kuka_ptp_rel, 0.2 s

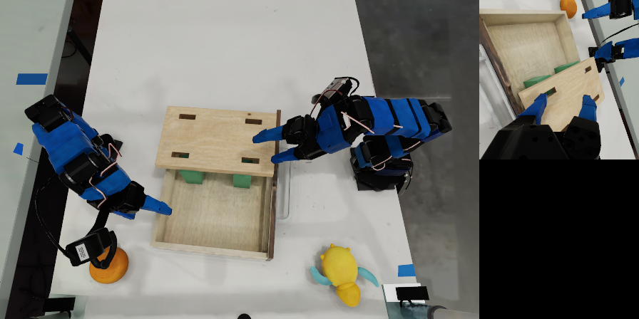R joints -7 -33 15 60 -26, -41 -72 176, -14 72 -68, 36 67 64, 43. L joints 32 -8 -7 91 50, -150 154 128, -17 -17 -97, -4 99 -17, 64. Camera -252 -31 635, 39 2 -92, 4 -100 -1

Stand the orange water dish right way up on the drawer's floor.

R: PTP_REL {A1 0.79, A2 -4.03, A3 3.88, A4 -1.75, A5 7.85}
R: GRIP(46.6)
L: PTP_REL {A1 2.89, A2 1.43, A3 0.60, A4 -0.40, A5 -5.35}
L: GRIP(67.8)
